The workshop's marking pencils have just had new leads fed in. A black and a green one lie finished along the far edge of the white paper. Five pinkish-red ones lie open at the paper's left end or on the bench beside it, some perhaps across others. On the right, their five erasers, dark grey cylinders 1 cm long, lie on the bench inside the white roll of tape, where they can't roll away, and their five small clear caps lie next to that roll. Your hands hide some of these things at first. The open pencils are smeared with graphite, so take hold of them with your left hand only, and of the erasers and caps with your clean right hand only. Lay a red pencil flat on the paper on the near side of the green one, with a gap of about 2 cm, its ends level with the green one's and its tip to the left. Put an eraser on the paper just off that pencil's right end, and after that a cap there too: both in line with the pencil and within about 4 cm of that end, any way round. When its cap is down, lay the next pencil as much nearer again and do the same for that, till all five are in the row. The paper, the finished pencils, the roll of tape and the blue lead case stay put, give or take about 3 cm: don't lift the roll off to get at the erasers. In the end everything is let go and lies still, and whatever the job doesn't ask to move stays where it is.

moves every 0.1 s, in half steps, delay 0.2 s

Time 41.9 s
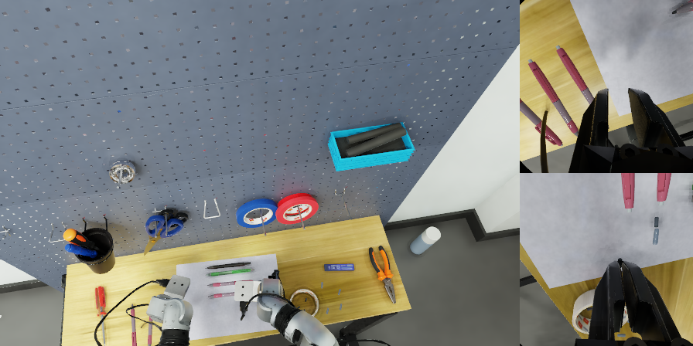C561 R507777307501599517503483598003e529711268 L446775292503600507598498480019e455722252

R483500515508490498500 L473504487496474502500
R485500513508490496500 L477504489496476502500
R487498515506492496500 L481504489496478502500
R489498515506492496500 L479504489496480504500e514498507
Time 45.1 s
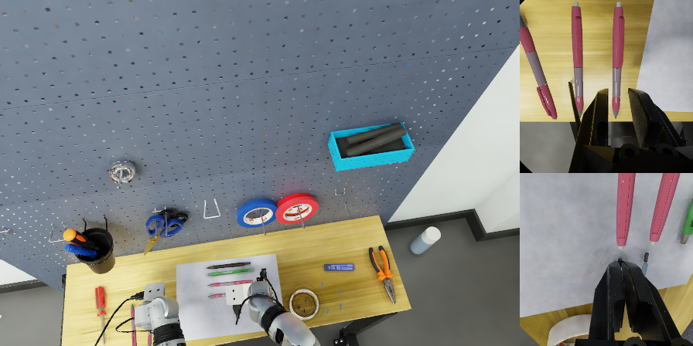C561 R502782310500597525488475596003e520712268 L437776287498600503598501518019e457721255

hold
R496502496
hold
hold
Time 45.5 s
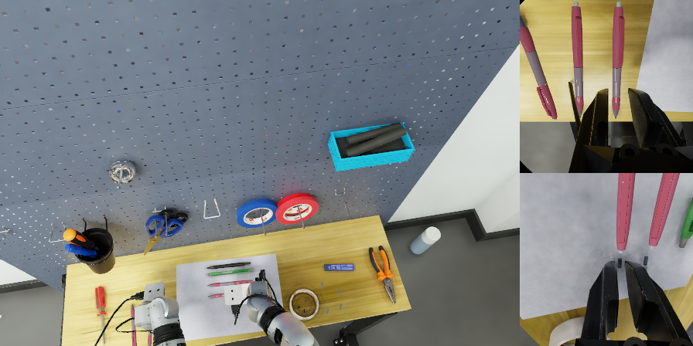C561 R501782310499597525489475596009e519712268 L437776287498600503598501518019e457721255

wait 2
R500490498
R500480498
R502468494500488498500
R510462493500480494500
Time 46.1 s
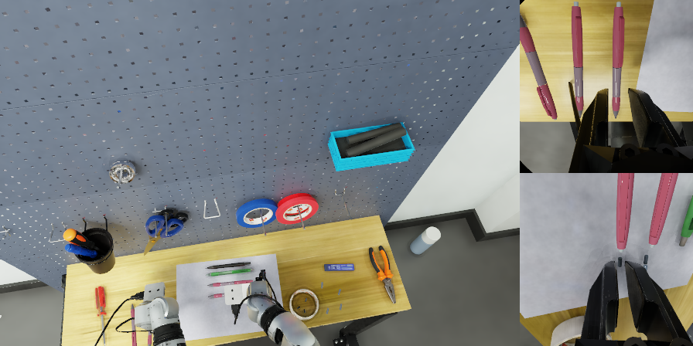C561 R501781310499597524490476597009e521711268 L437776287498600503598501518019e457721255

R528466495505466488507
R536472494505460486507
R546484496505456486500
R544492496503454486500
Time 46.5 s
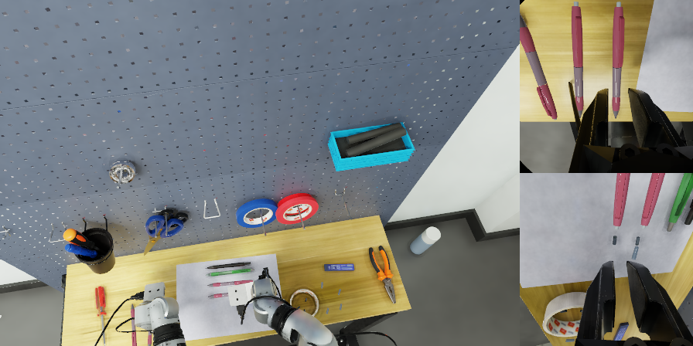C561 R505775310501597526478475594013e530710269 L437776287498600503598501518019e457721255

R548498496503454486500
R550500497503454484500
R552502499503454484500
R552502499503454484500
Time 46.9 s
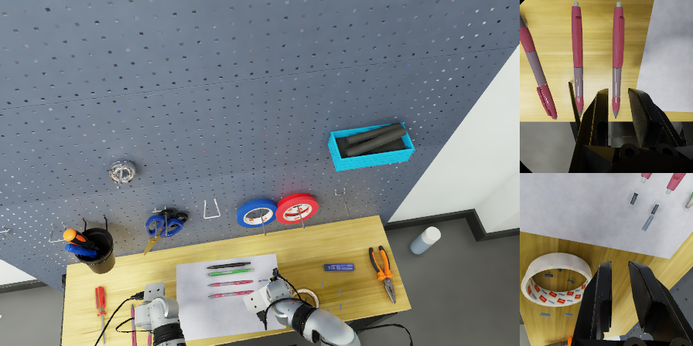C561 R515773310503596528452477585015e540707269 L437776287498600503598501518019e457721255

R554502503503454484500
R554500505503454484500
R556502505503456482500
R562504503503458482500
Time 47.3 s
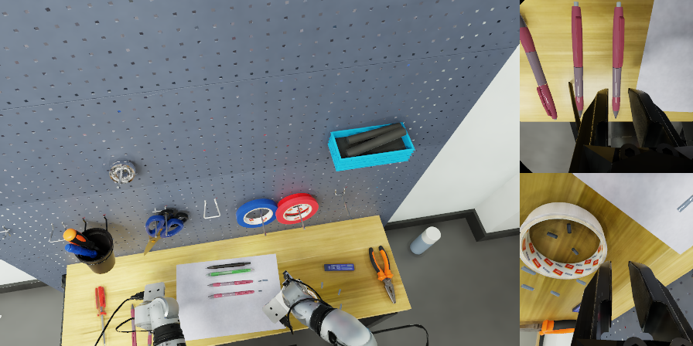C561 R525773310504595530429481568015e547703268 L437776287498600503598501518019e457721255

R560506503503460482500
R556504503503466484500
R546504504501472486500
R540502504501476486500
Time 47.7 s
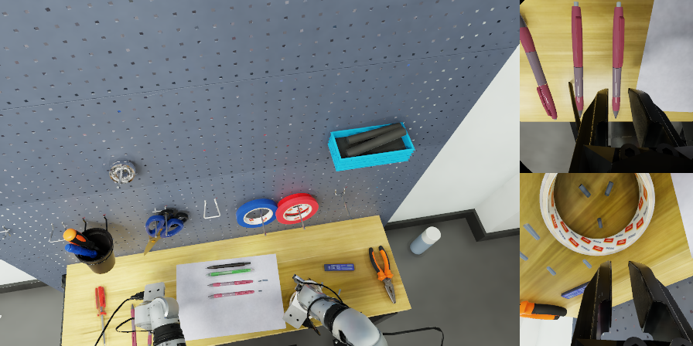C561 R534774310505594533413488548015e550700268 L437776287498600503598501518019e457721255

R538502504501480488500
R534500504503484490500
R532500504503486490500
R530498504503488490500
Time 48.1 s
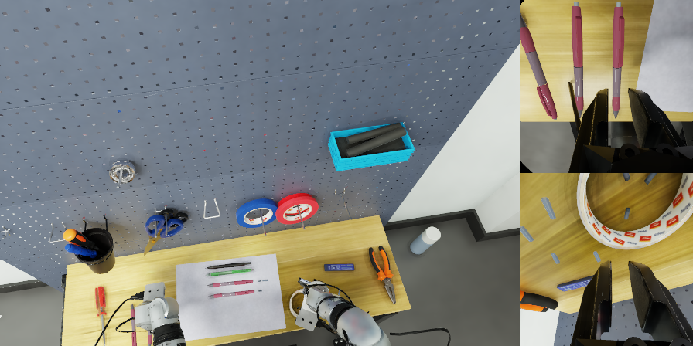C561 R539775310505594534406493534015e551699268 L437776287498600503598501518019e457721255

R526498503502492492500
R526498505503490490500
R528500505503484488500
R526498503501488490500
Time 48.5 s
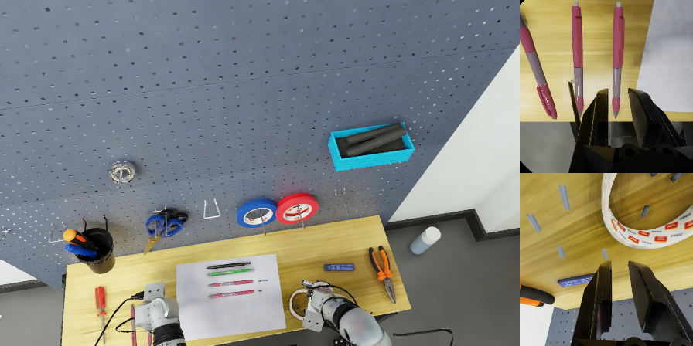C561 R542776310506593535403497525015e552698268 L437776287498600503598501518019e457721255

R518498503500494494500
R514498503
R516498503
R514496503
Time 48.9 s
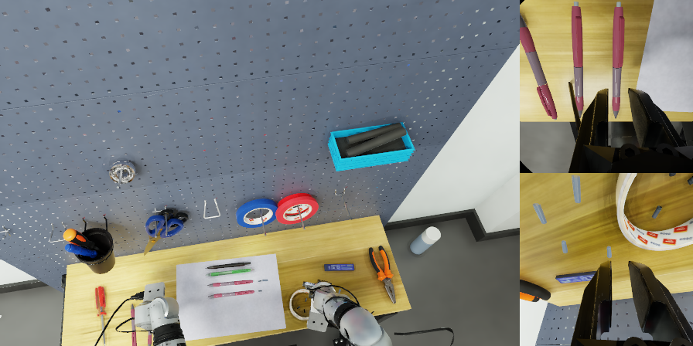C561 R543776311507593535402500520015e552698268 L437776287498600503598501518019e457721255

R512498503
R510498503
R508498502
hold
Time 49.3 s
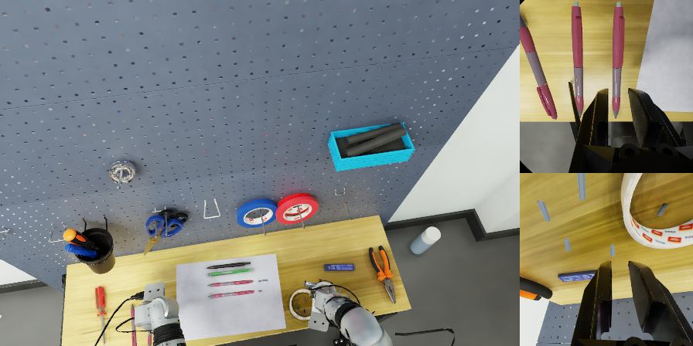C561 R545776311508593536402501520015e552698268 L437776287498600503598501518019e457721255

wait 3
R504516506500496498500
R505534514500492496500
R511540515498490494500
R518536509498490492500
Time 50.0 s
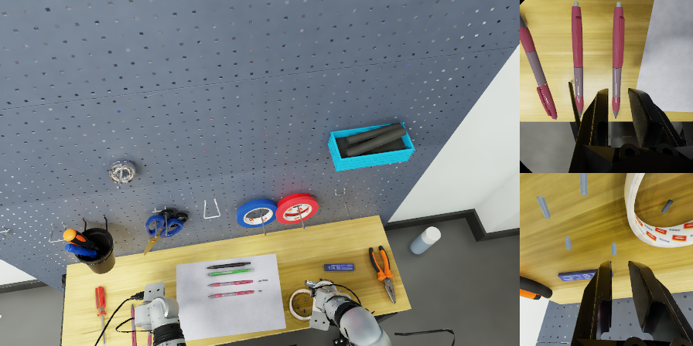C561 R544777312507593536402501518015e551699268 L437776287498600503598501518019e457721255

R518524503498494494500
R514518501
R508512496
R504510494
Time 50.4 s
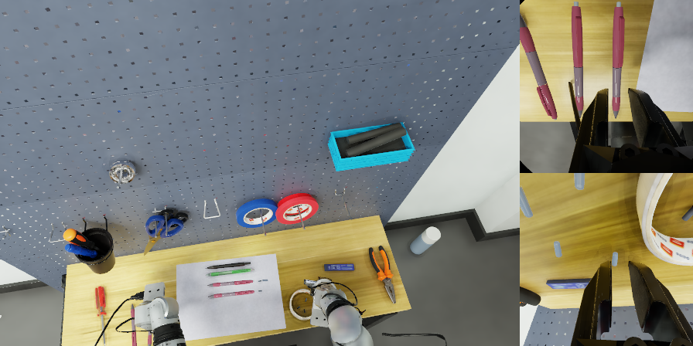C561 R545782315508593537401503513015e544704269 L437776287498600503598501518019e457721255

R504506494
R502506494
R500506494498500498489
R498506494498500498489
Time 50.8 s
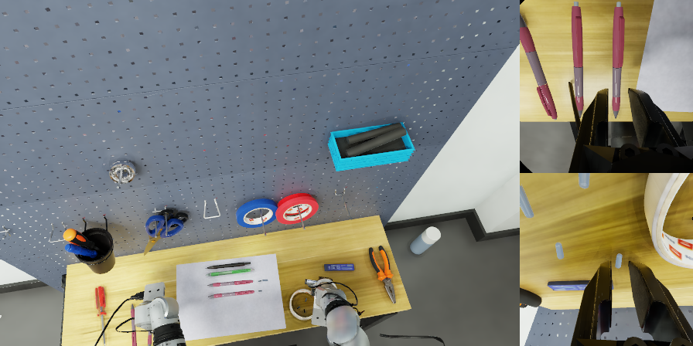C561 R546783315508593537401503514015e543705269 L437776287498600503598501518019e457721255

R500504494
R500504496
R498492496
R500482494
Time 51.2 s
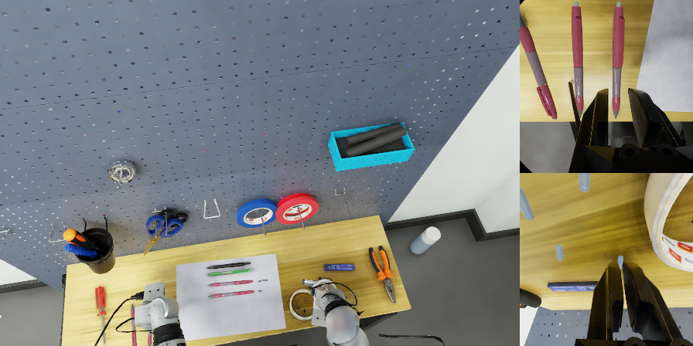C561 R546783315509593537401504513004e543705269 L437776287498600503598501518019e457721255

R488466491500508504506
R478452499506518508500
R458454502507530514500
R442462505509536516500
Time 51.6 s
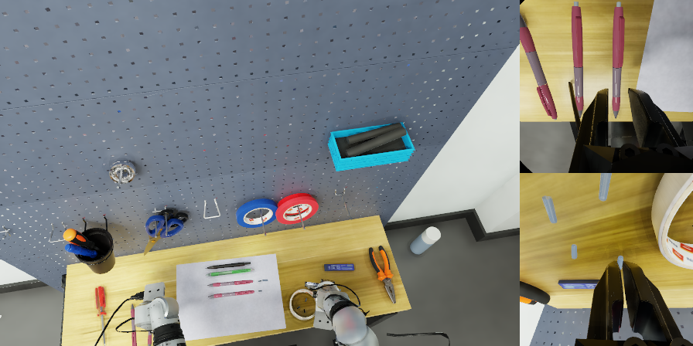C561 R548779312512593535402506518004e548702269 L437776287498600503598501518019e457721255

R436474507509540518500
R444484505509544516500
R446490505509544516500
R442492505511544517500
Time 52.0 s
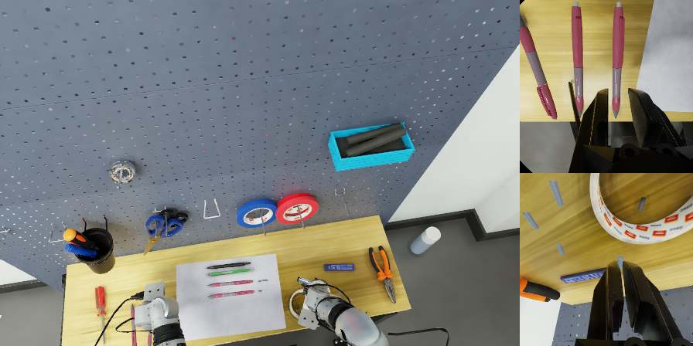C561 R539775311513592536408498539004e550700268 L437776287498600503598501518019e457721255

R446492505511544517500
R446492505511546517500
R448492507511546517500
R448492505511544517500
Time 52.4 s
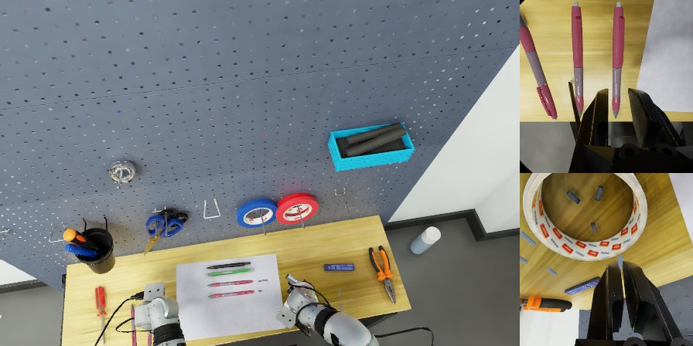C561 R531776311515592537419490558004e546704267 L437776287498600503598501518019e457721255

R452494506511544517500
R454496506511546517500
R456496504511546515500
R456498504511546515500
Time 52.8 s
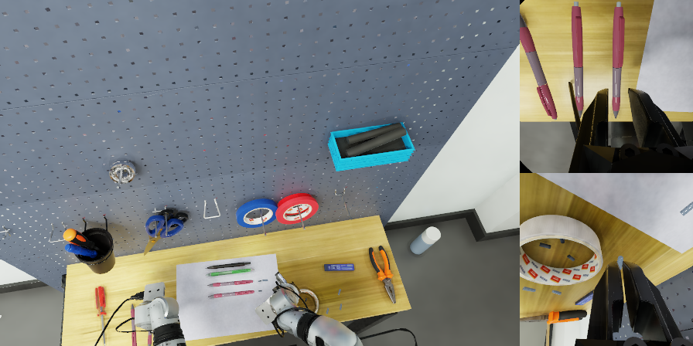C561 R521776310516591538437480575004e540709267 L437776287498600503598501518019e457721255

R460498504511544515500
R466500504509538512500
R474498505507532510500
R478500503507526510500
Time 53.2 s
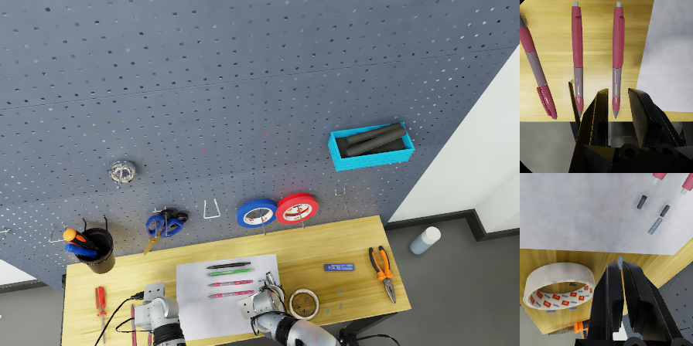C561 R512777310519590538462471588004e529714266 L437776287498600503598501518019e457721255

R480498503508522508500
R478498503508520508500
R480498503506520508500
R482498503506516508500
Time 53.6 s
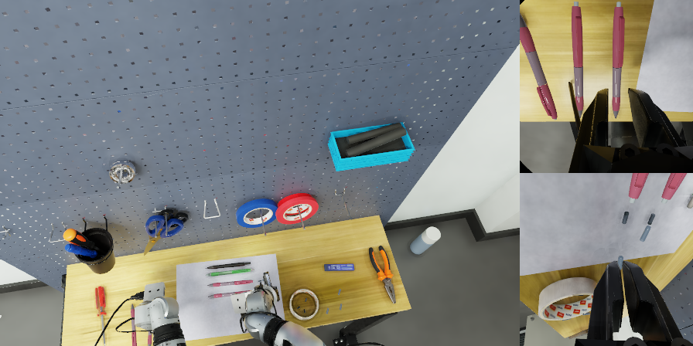C561 R509778310521590539476466591004e523715265 L437776287498600503598501518019e457721255

R484498505506518508500
R480496505508518508500
R484496503506514506500
R492492508504506504500
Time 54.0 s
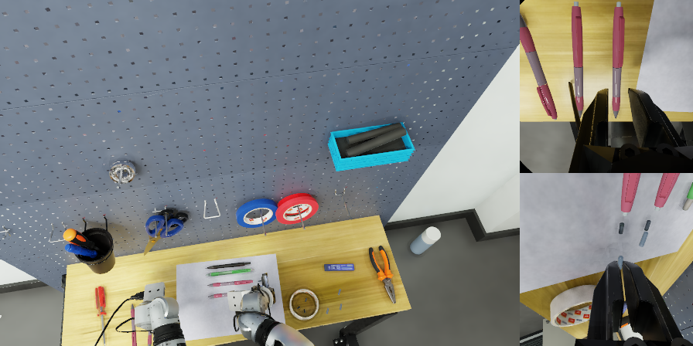C561 R507778310522589539485464592004e519715264 L437776287498600503598501518019e457721255

R490492507
R486492507
R488492505
R488492505
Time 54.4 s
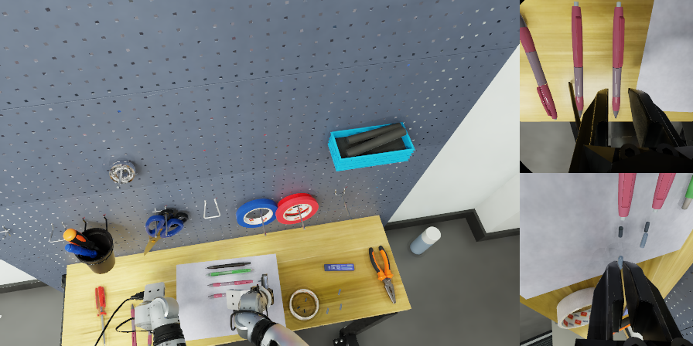C561 R507778310523589539490463592004e517715264 L437776287498600503598501518019e457721255

R488494503
R496496504
hold
hold
hold
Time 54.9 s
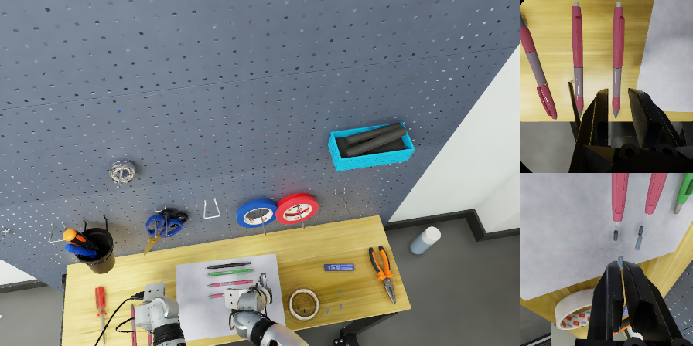C561 R506778310522589539490462592004e517715264 L437776287498600503598501518019e457721255

hold
R500508500 L500512502
R502516500 L500524504
R506520502 L502532504
R506520500 L506532506
R504516498 L504524504
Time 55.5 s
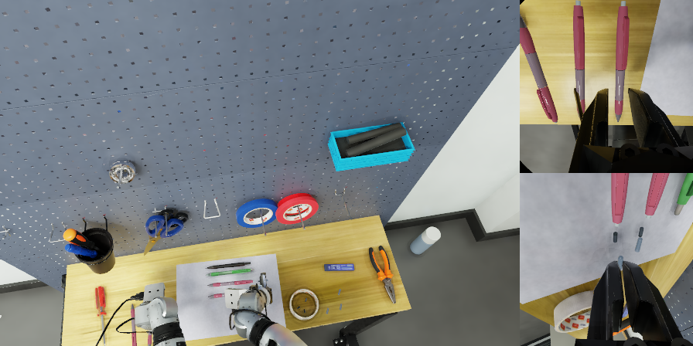C561 R506779311522589540490461592004e516715264 L436779288497600503598502518019e457721255

R504512498 L506518504
R500506498 L504510502
L504504504
R498502498500500500514 L502500504
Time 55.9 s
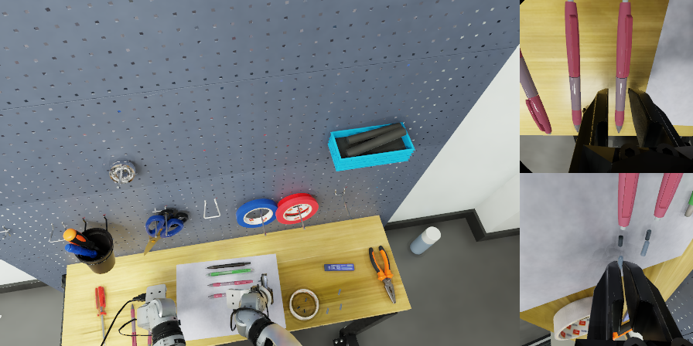C561 R506781311522589540490462592004e514714263 L437783288498600503598502518019e457720256

R498502498500500500510 L504500504
L504500504
L502500504
L502500504
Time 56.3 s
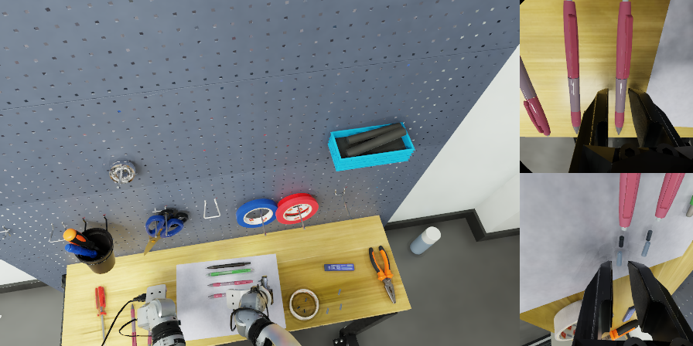C561 R506781311522589540490462592014e514714263 L437783288498600503598501518019e457720257

hold
L500500502500500500481
L500500500500500500481
R498490498 L500500500500500500492
